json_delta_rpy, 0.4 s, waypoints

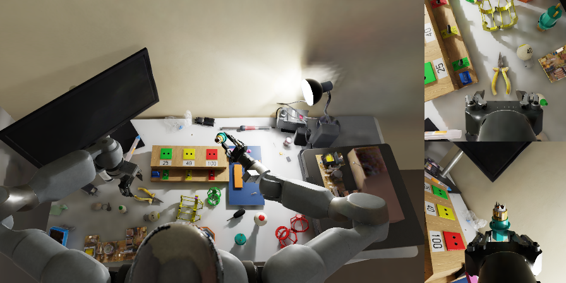R 571 -123 155, 81 58 -14, 48 -49 72, 34. L 385 232 67, -7 -17 -98, -92 39 0, 73. Camera -20 -39 1305, 44 -3 -90, -2 -100 2

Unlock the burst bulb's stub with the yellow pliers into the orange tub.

{"right": {"position": {"x": 0.1, "y": -0.1, "z": -0.1}, "grip": 0.00}, "left": {"position": {"x": 1.3, "y": 12.2, "z": -3.9}, "rotation": {"roll": 0.4, "pitch": -0.1, "yaw": 0.8}}}
